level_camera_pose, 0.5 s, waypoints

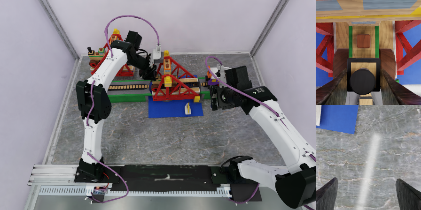R 244 668 377, -10 82 56, 99 0 17, 60. L -37 689 554, 76 65 1, 0 1 -100, 31. Camera 850, -3 87 49, 100 3 0
R561667344490582556599500517060 L491672389576565501500501400031

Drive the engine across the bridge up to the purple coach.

L496673389576565501503499400017
